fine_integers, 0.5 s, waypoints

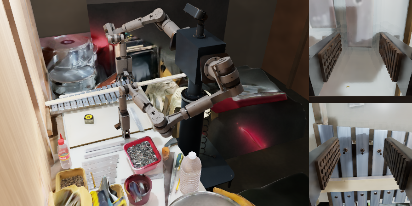R 328 -250 162, -1 -1 -100, 100 -1 -1, 49. L 433 104 26, 0 -1 -100, -2 -100 1, 43. Camera 693 1300 1103, -28 -78 -56, -94 34 0
32806,-24997,16246,22277,22127,-191,4899,43264,10417,2584,31361,-284,12,4337

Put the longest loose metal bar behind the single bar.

32733,-24695,16187,22207,22175,-204,5013,43399,10330,1480,31370,-429,18,0
